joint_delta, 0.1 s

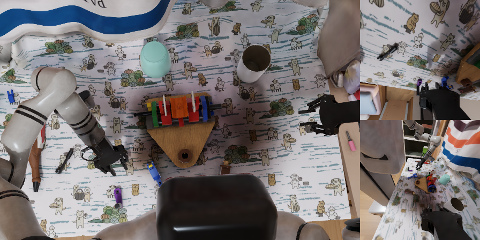R joints 5 65 -75 -90 -70 -100 -268, 245 -271 233, 8 64 -76, 99 4 14, 22. L joints -36 -93 113 68 99 105 129, 172 193 63, -52 -26 -81, 40 -91 4, 31. Camera 109 28 964, 20 -1 -98, -7 -100 0

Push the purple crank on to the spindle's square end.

R481633481607461497377499 L470471568493530528579501
